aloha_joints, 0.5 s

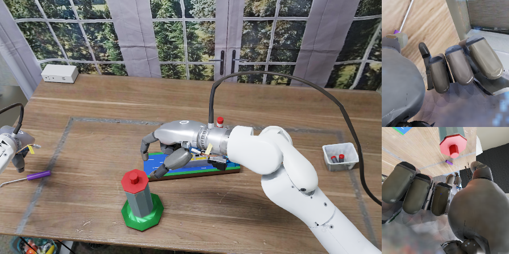R joints -38 -36 -26 -135 -17 -11 52, 402 74 283, -22 48 -85, -91 -42 -1, 38, tips -61 -138 232, -58 -187 233, -27 -144 133, -6 -146 124, 10 -148 125. L joints 56 65 7 -103 61 2 -46, 520 516 95, -17 50 -85, 95 31 0, 21, tips -60 149 221, -59 178 222, -29 150 123, -9 152 120, 9 156 115. Camera 20 -27 878, 65 1 -76, 2 -100 0
[0.977, 1.132, 0.114, -1.795, 1.056, 0.035, -0.810, 0.22, -0.060, 0.149, 0.221, -0.059, 0.178, 0.222, -0.029, 0.150, 0.123, -0.009, 0.152, 0.120, 0.009, 0.156, 0.115, -0.660, -0.635, -0.448, -2.361, -0.303, -0.194, 0.904, 0.40, -0.061, -0.138, 0.232, -0.058, -0.187, 0.233, -0.027, -0.144, 0.133, -0.006, -0.146, 0.124, 0.010, -0.148, 0.125]

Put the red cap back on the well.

done
